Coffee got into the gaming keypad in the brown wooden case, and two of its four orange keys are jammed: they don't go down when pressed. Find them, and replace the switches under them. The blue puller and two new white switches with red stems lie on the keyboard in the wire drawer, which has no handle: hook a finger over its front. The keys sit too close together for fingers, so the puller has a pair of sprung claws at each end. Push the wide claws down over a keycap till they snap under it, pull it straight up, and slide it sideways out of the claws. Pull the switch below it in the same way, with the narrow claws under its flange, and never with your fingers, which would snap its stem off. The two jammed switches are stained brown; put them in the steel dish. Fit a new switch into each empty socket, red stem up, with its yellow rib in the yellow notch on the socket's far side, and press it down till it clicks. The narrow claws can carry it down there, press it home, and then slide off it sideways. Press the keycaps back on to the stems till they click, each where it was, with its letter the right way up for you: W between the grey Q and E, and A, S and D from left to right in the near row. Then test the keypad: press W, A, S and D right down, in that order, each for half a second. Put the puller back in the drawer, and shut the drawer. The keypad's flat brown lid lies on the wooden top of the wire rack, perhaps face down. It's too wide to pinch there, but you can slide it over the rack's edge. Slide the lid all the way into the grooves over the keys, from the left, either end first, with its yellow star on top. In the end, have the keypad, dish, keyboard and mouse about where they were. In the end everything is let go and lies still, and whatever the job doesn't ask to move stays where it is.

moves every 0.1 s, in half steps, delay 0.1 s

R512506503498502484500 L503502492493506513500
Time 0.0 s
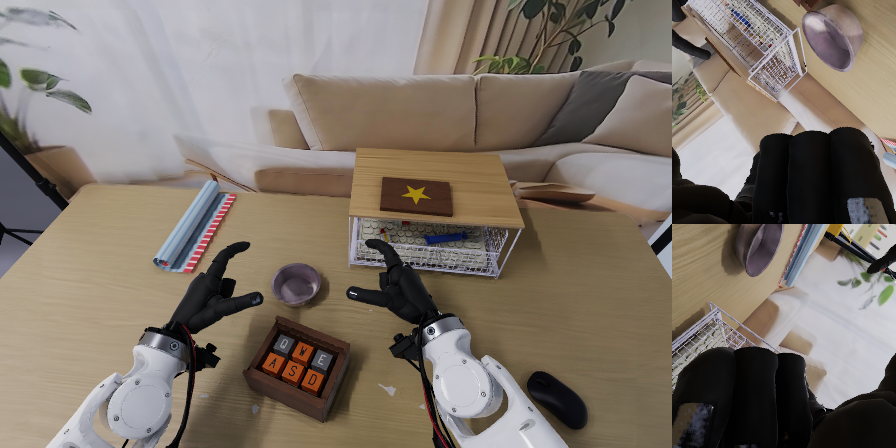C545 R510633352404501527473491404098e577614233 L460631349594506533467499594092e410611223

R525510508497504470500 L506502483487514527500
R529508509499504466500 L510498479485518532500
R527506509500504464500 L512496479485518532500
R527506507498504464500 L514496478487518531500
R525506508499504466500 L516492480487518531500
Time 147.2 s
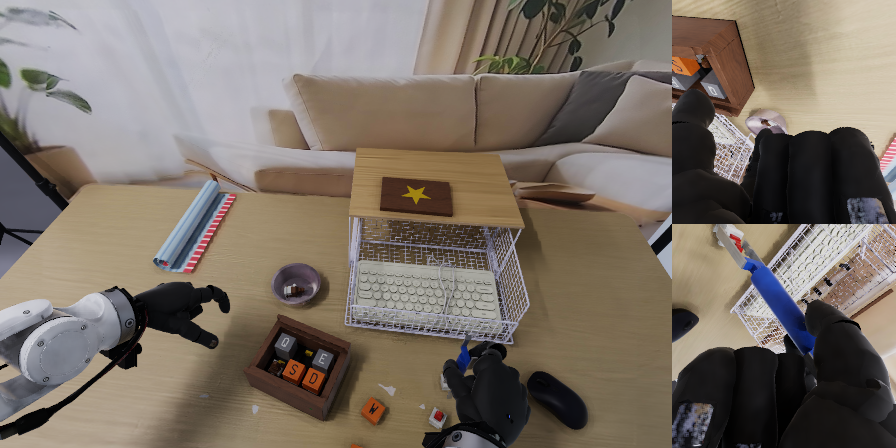C545 R547631316468535588406497467017e540601185 L442643334567572482499525597058e373572241

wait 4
R507504513
R515508529502498498490
R520510536504498498490
R520510536
R512524521
R505538508
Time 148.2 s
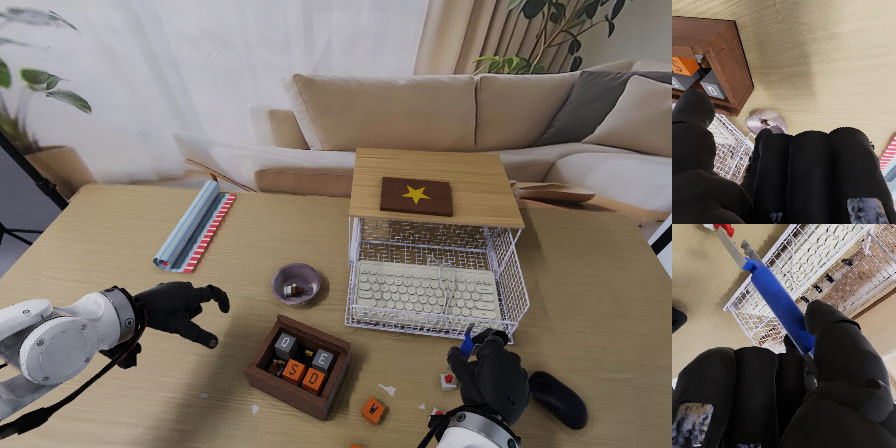C545 R551634322468534589406498467017e541605190 L442643334567572482499525597058e373572241

R502536500
R500524500
R500516502
R500518500
R502516500
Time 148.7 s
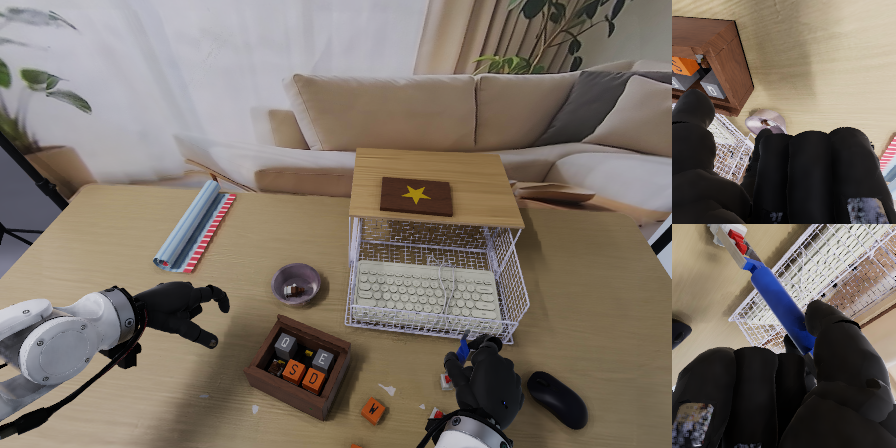C545 R551640323468534588406499467017e540606192 L442643334567572482499525597058e373572241

R502516500
R502514500
R502506500
R500462500
R500422500
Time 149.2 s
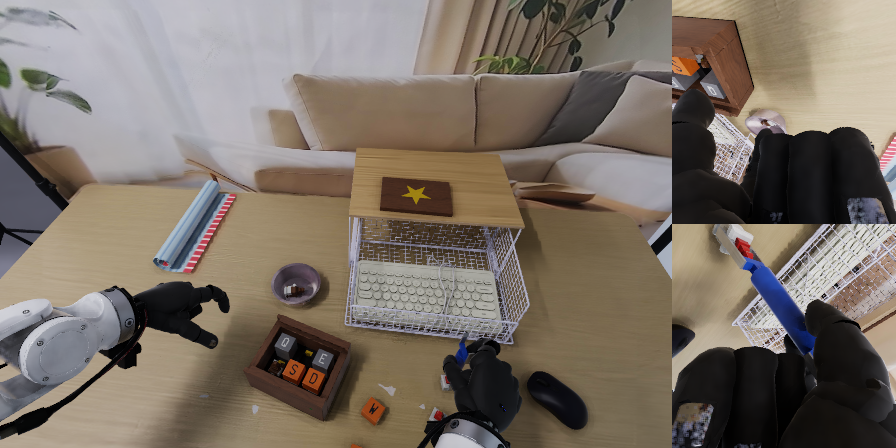C545 R551642323468535588406498467017e540606192 L442643334567572482499525597058e373572241

R500438502
R500478500
hold
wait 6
R482486500502488502490 L513502485498494496500
R462472500500478502490 L527502471497490490500
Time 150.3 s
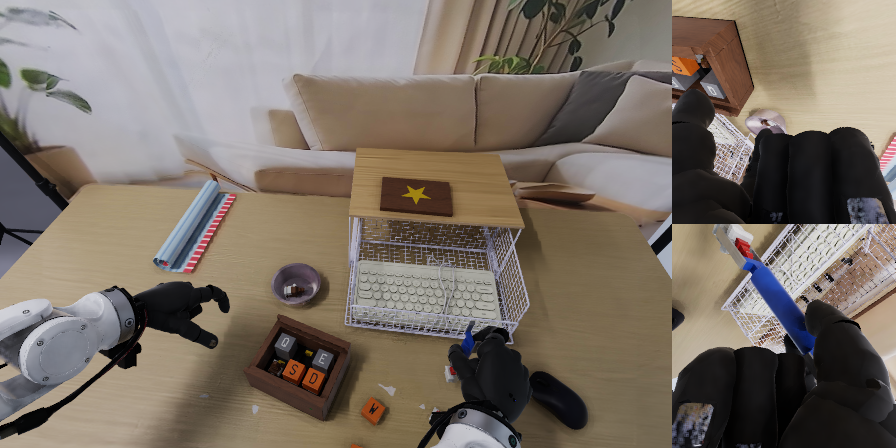C545 R551633323467534588406498465017e542606191 L443643334567572482498525597058e373571241

R450468501500470502490 L532504463497492490500
R446472503502466502490 L527506467497494494500
R440476504502464502490 L525502469497494494500
R434478503502466502490 L525502469495494492500
R456484504502478502490 L516502478496496496500
